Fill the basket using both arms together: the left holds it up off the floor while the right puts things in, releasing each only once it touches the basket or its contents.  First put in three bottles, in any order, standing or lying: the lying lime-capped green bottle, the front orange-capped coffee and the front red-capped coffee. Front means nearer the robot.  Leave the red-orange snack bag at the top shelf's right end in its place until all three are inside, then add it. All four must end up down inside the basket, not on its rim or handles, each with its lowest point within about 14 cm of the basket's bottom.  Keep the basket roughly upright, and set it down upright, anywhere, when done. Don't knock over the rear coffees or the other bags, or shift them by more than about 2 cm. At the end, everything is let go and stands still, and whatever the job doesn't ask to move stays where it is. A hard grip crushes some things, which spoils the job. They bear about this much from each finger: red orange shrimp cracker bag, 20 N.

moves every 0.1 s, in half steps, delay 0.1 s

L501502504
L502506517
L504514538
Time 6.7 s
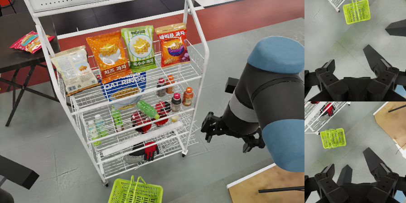C550 R545624315500600501595501468085 L431623269501600501593500462085

L506524565502498500500
L511538592504498501500
L515552620506498499500
L520568645508496500500
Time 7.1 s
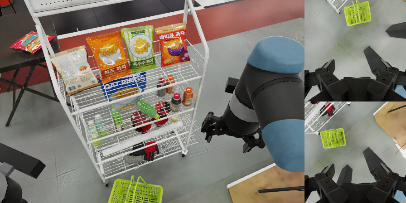C550 R545624315500600501595501468085 L432625276501600502593500463085

L525586667508496500500
L529604686508496500500
L534624700510496500500
L538646711510496500500
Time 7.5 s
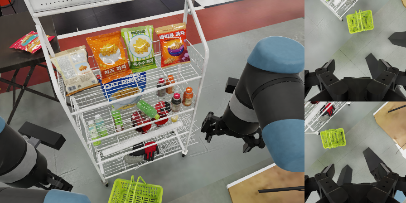C550 R545624315500600501595501468085 L434634296501600507593502464085

L530620662508496500500
L534636665508496500500
L537656668509496498500
L542686681511494498500
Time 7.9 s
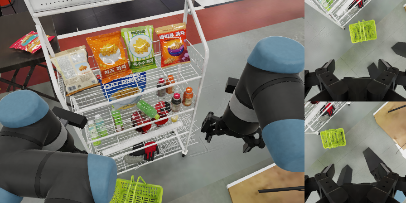C550 R545624315500600501595501468085 L438649318501599511594503466085

L535656643509496498500
L538676645511496498500
L542698644511496498500
L549732650513494499500
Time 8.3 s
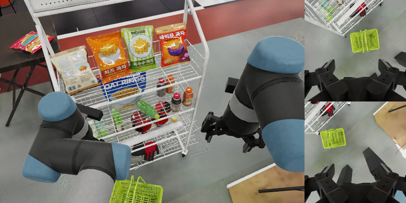C550 R545624315500600501595501468085 L443668338501599516595504468085

L540692615509496498500
L542712607511494498500
L544730598511494496500
L536686571509496498500
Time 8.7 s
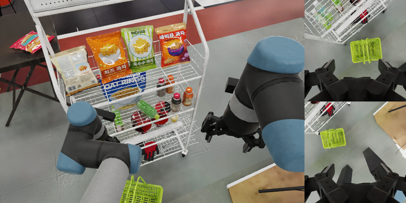C550 R545624315500600501595501468085 L448693355502598521595505470085

L538712568509496498500
L539732556511496496500
L541762546511494496500
L532712530509496496500
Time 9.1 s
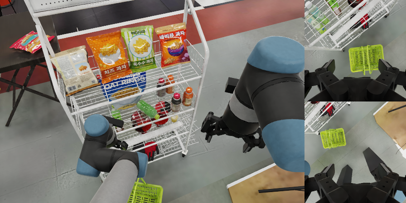C550 R545624315500600501595501468085 L453718364503597526596505472085

L533724515511494496500
L531732501511494496500
L530750484511494496500
L523700480509496496500
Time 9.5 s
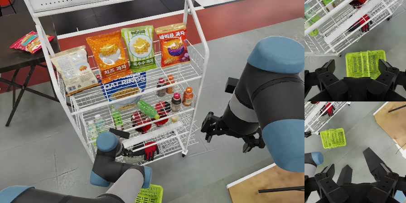C550 R545624315500600501595501468085 L457745368504595531597504475085

L522704466509496496500
L519702449509496496500
L516712434511494494500
L514716417511494494500
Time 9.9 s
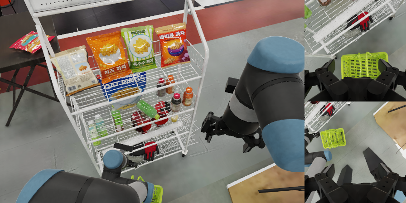C550 R545624315500600501595501468085 L460770365505593535597504477085

L510708406511494494500
L506694397511496494500
L503676392510496494500
L499656389509496496500
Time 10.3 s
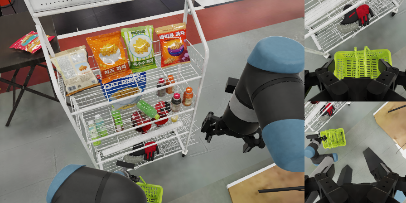C550 R545624315500600501595501468085 L461795356506591541598502479085

L497636393507496495500
L493618398507496495500
L494598407505498495500
L493580419505498497500
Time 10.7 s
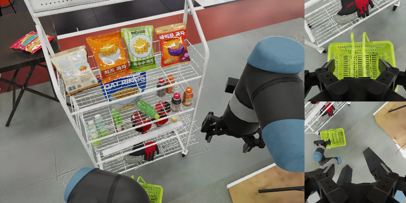C550 R545624315500600501595501468085 L461811344508589544598501481085

L494562433
L495544448
L497528465
L497518477
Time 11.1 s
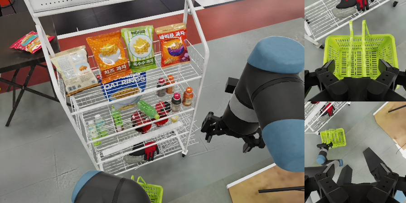C550 R545624315500600501595501468085 L460819336508588546598500481085

L499512484
L498508489
L500506490
L500504492
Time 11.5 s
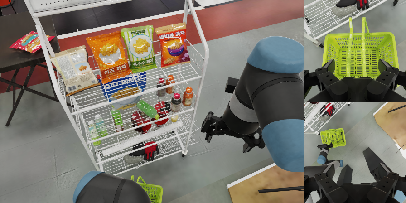C550 R545624315500600501595501468085 L460820335509588547598500482085

L500504492
L499502494
hold
hold
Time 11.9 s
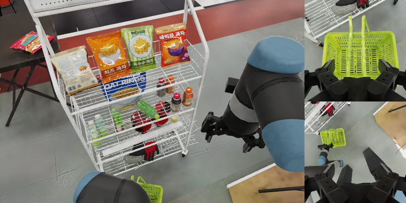C550 R545624315500600501595501468085 L460821334508588546598500482085

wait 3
L500510508
L501522513
L502528517
L502534519
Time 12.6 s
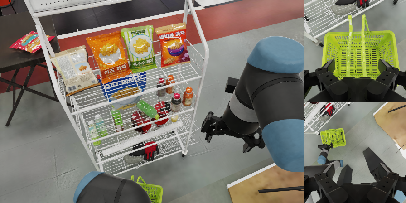C550 R545624315500600501595501468085 L460822334508588546598500482085

L504538521
L504542521
L503544523
L501534516
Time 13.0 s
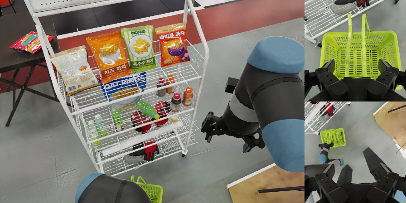C550 R545624315500600501595501468085 L461826336508588546598500482085

L500534518
L500536518
L502540521
L502542521
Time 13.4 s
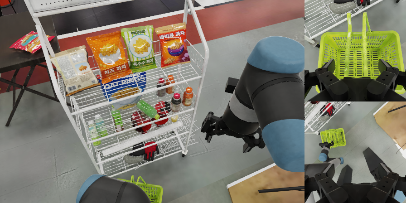C550 R545624315500600501595501468085 L461830338508588546598500482085

L502536519
L502536519
L502538519
L501534516
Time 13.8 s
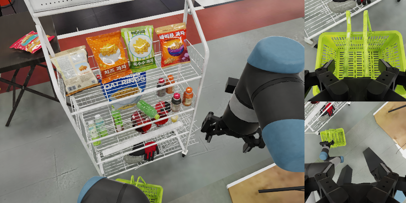C550 R545624315500600501595501468085 L462835341508588546598500482085

L499526512500500500460
L500518508500500500460
L499510506500500500460
L499506504
